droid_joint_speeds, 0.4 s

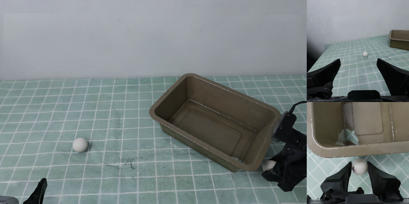R joints -8 87 -31 37 32 -87, 255 -260 41, 25 27 -93, 76 -65 1, 39. L joints -3 0 0 -4 23 8, 177 287 155, 95 -4 -31, -8 -99 -11, 100. Camera 10 21 547, 68 1 -73, 0 -100 -2

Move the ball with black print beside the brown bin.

[0.00, 0.01, 0.00, 0.00, 0.00, 0.00, 0.65, 0.00, 0.00, 0.00, 0.00, 0.00, 0.00, 0.00]
